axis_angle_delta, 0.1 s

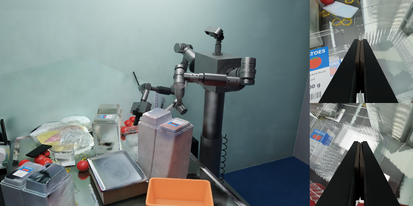R 487 -132 152, 48 49 -72, 47 -84 -26, 0. L 478 -15 148, 77 -12 -63, -21 -98 -7, 0. Camera 976 1617 969, -32 -88 -34, -94 34 0

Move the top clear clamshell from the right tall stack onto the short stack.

right position: 0.0 0.1 -0.9; rotation: 0.98 0.17 -0.11 0.2
left position: 0.1 -0.2 -1.0; rotation: -0.37 -0.03 -0.93 0.1
